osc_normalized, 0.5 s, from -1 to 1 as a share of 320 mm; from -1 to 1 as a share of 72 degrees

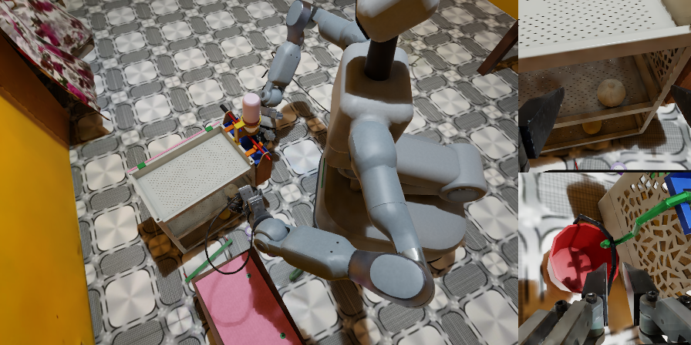R 355 -66 160, 11 70 -71, 75 41 52, 15. L 365 250 398, 50 -67 -56, -80 -60 0, 87. Camera 208 707 1366, 9 -49 -87, -98 -18 0

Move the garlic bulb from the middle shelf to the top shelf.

[-0.006, -0.047, 0.048, 0.000, 0.000, 0.000, 0.69, 0.000, 0.000, 0.000, 0.000, 0.000, 0.000, -0.73]
